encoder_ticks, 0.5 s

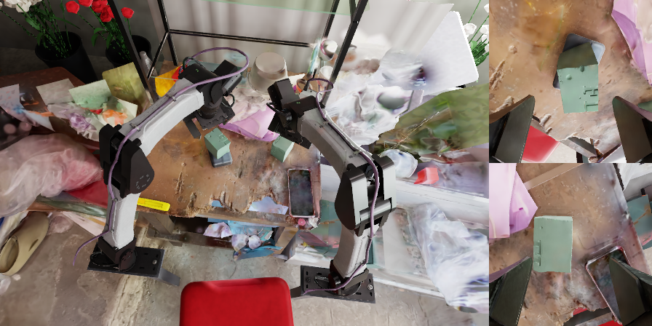R joints 29 113 97 -53 29 48, 413 -150 132, 52 -26 -81, -43 -90 1, 87. L joints -31 122 121 -79 -22 -70, 393 112 160, 34 24 -91, 64 -76 4, 87. Camera -94 -31 864, 47 3 -88, 11 -99 2
2377,3329,3153,1449,2374,2599,87,1690,3438,3429,1151,1794,1254,87

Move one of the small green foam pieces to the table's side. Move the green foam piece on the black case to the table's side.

2397,3394,3216,1439,2417,2652,87,1673,3515,3523,1073,1772,1177,87
